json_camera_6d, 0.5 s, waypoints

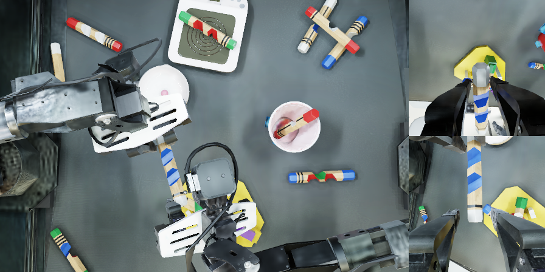R -36 106 638, -42 -31 85, 90 -19 38, 38. L -74 13 673, 21 22 95, 93 -35 -12, 21. Camera 863, -6 -7 -100
{"right": {"position": [-0.036, 0.106, 0.638], "rotation": [-0.046, -0.929, -0.366, 0.905, -0.194, 0.380], "gripper": 0.038}, "left": {"position": [-0.074, 0.013, 0.673], "rotation": [-0.310, -0.911, 0.272, 0.928, -0.352, -0.122], "gripper": 0.021}}

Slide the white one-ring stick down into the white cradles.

{"right": {"position": [-0.038, 0.108, 0.647], "rotation": [-0.053, -0.928, -0.368, 0.909, -0.197, 0.367], "gripper": 0.038}, "left": {"position": [-0.074, 0.013, 0.674], "rotation": [-0.310, -0.911, 0.272, 0.928, -0.352, -0.121], "gripper": 0.000}}
